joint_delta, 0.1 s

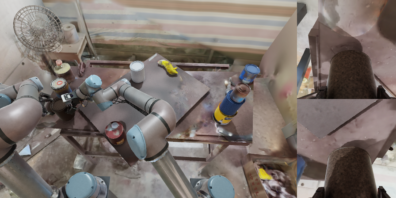R joints 134 -36 60 -143 -55 -44, 453 522 125, -9 70 -71, -99 -13 0, 82. L joints 127 -64 94 -95 -128 128, 443 597 123, 9 -69 -72, 99 14 0, 79. Camera -122 34 1061, 57 -1 -82, 2 -100 3

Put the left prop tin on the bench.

R506517487492498505490 L506513497496502509490
